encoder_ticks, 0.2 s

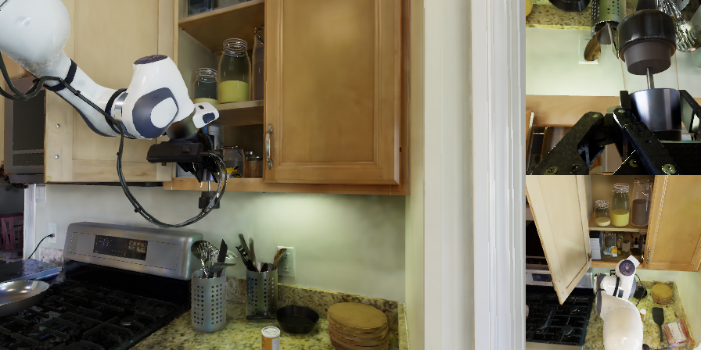R joints 10 -5 -6 -118 9 159 -10, 692 43 515, 71 9 -70, -12 99 1, 47. Camera 18 -440 512, 91 42 1, 42 -91 1
2156,1993,1976,705,2153,3853,1932,47

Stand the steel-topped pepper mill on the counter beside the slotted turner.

2138,2043,1985,594,2074,4028,2037,8
